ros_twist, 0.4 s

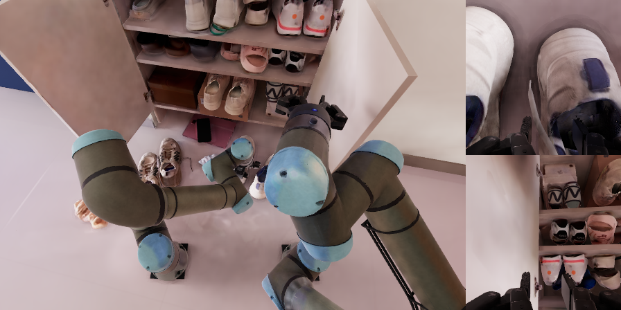R 245 -169 685, 87 -32 -37, 35 94 0, 35. L 412 -50 99, 34 -9 -94, 32 95 2, 45. Camera -139 7 1063, 53 0 -85, 1 -100 0

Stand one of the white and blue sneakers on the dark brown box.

right_twist: {linear: {x: 0.000, y: 0.000, z: 0.000}, angular: {x: 0.00, y: 0.00, z: 0.00}}
right_gripper: {position: 0.034}
left_twist: {linear: {x: 0.002, y: 0.001, z: -0.034}, angular: {x: 0.00, y: 0.00, z: 0.00}}
left_gripper: {position: 0.045}
